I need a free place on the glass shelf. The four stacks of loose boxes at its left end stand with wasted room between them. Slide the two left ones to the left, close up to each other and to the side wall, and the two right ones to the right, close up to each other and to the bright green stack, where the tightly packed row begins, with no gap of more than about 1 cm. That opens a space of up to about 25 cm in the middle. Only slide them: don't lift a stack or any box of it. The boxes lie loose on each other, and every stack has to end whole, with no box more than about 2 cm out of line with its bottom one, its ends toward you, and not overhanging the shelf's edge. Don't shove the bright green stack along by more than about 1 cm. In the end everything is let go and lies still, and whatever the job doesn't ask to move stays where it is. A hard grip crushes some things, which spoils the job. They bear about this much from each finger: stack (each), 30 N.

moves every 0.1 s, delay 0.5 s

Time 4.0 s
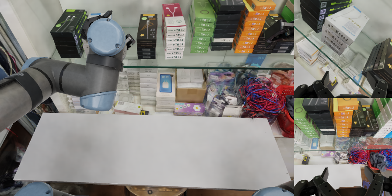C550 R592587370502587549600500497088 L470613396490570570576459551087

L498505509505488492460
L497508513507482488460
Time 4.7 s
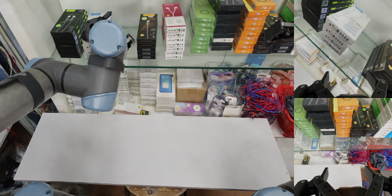C550 R592587370502587549600500497088 L470614396489569571572456554080

L497511518511475483465
L497511518511475483480
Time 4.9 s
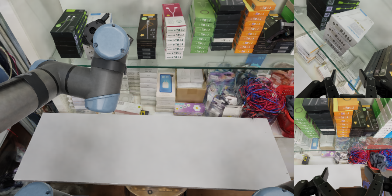C550 R592587370502587549600500497088 L470615398488568572567452557058

L497510519512475482491
L497510519512475482493
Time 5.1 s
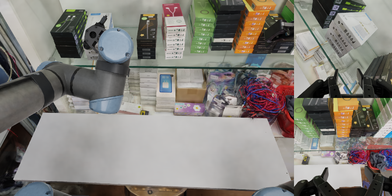C550 R592587370502587549600500497088 L469617401484565574554443562042

L497510519512475482500
L497510519511474482500
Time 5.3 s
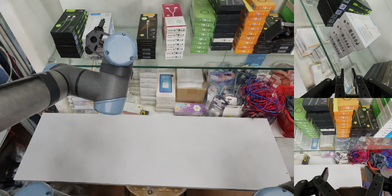C550 R592587370502587549600500497088 L469618403481563575543437564015

L497508520509481487500
L497506522506487491500
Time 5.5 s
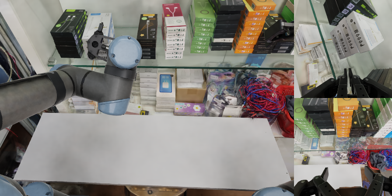C550 R592587370502587549600500497088 L468620405477561576532431565005

L497504523503493495500
L497503524502496498500
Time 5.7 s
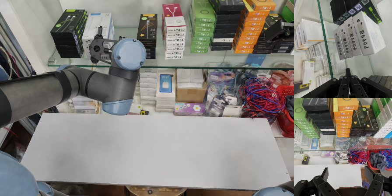C550 R592587370502587549600500497088 L468621407474559576520426564000

L496502525
L497502526
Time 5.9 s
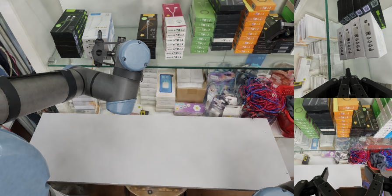C550 R592587370502587549600500497088 L468622409471558576510423563000

L497502526
L497501523
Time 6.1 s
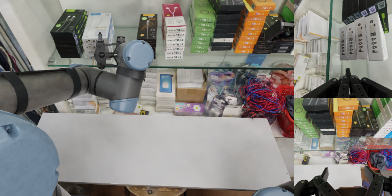C550 R592587370502587549600500497088 L467623412468557575500420560000

L497501523
L497501523
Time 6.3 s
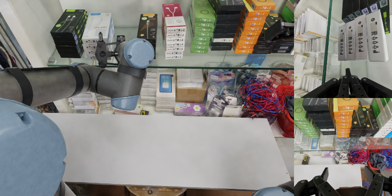C550 R592587370502587549600500497088 L467624414467557575498420560000

L497502524
L497502525
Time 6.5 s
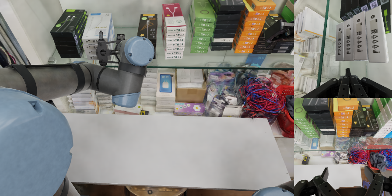C550 R592587370502587549600500497088 L467624417466557575497420559000

L496502525
L496502525
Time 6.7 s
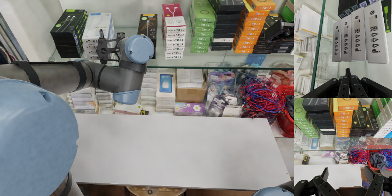C550 R592587370502587549600500497088 L466624420466557575497420559000

L496502525
L497502523
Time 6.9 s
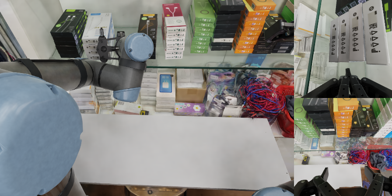C550 R592587370502587549600500497088 L466625422466557575497420559000

L493501519
L489501516
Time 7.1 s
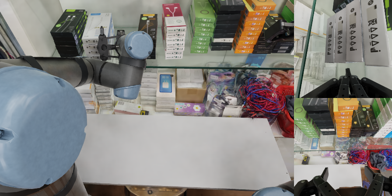C550 R592587370502587549600500497088 L466625426466557575497420559000

L483500511
L479500507
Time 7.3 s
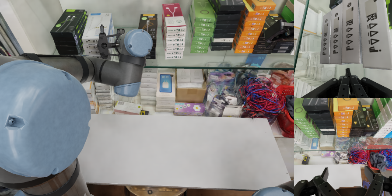C550 R592587370502587549600500497088 L465625429466557575497420559000

L477499503
L476500501499500501500
